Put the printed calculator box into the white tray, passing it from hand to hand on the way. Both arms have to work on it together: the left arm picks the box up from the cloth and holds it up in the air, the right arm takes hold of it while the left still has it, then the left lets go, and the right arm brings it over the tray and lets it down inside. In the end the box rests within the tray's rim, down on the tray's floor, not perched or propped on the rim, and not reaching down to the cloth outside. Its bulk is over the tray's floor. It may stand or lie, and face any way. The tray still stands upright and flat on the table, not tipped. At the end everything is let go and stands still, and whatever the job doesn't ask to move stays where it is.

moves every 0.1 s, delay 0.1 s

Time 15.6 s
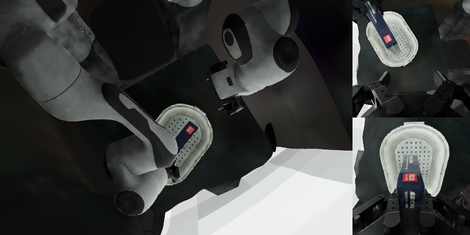C587 R496770236523594525421502562031e422657310 L530744283468594487464500593084e514650400

R496499498502498501490 L500502501
R498501499
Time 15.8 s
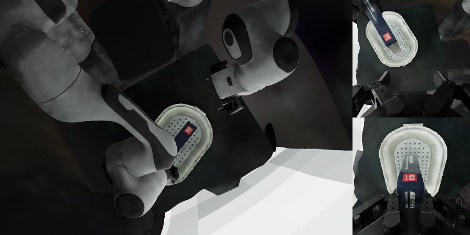C587 R495769235522594526421501561031e422658309 L530744283468594488464500593084e514650400

R498501500
hold
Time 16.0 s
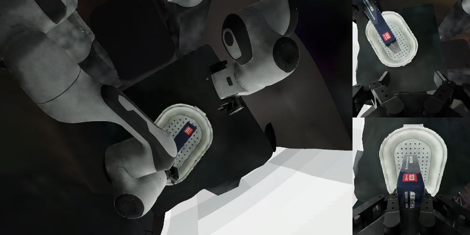C587 R495770235522594526421501561031e422658309 L530744283468594488464500593084e514650400

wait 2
R499508500
R500516500
